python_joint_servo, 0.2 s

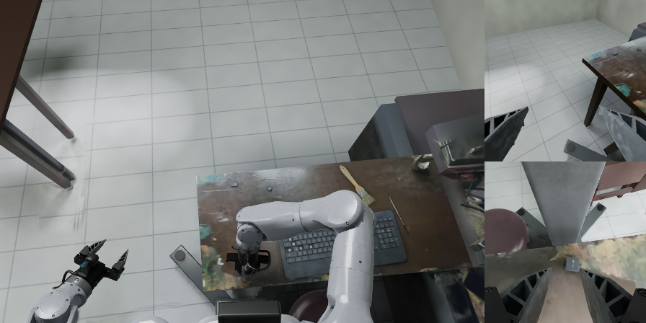R joints -4 -74 -40 -96 14 -18 53, 182 -12 39, -50 6 -87, 9 100 1, 29. L joints 11 42 27 -120 -59 -4 -26, 255 402 189, 76 -30 -58, -38 -93 -1, 78. Camera 76 21 1251, 40 -2 -91, -2 -100 1
right.servo_j([-0.077, -1.298, -0.697, -1.682, 0.240, -0.312, 0.920])
right.gripper.move(0.029)
left.servo_j([0.201, 0.740, 0.471, -2.092, -1.034, -0.069, -0.455])
left.gripper.move(0.078)

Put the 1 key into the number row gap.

right.servo_j([-0.077, -1.346, -0.712, -1.684, 0.255, -0.284, 0.902])
right.gripper.move(0.030)
